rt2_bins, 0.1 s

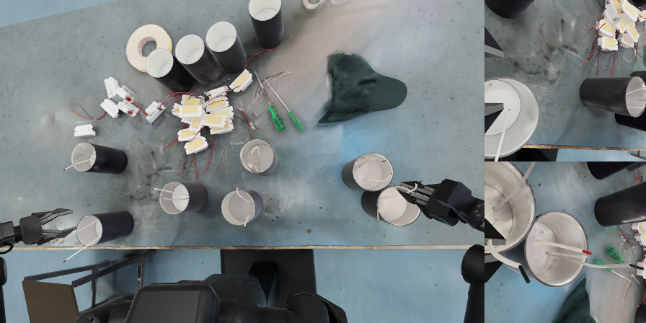R 264 -501 169, 36 53 -77, 83 -56 0, 9. L 221 499 205, 18 -62 -76, -96 -27 -1, 48. Camera 284 -228 909, 12 20 -97, -6 -98 -21

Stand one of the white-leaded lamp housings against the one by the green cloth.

0 128 128 126 128 128 128 255 128 128 128 128 128 128 145
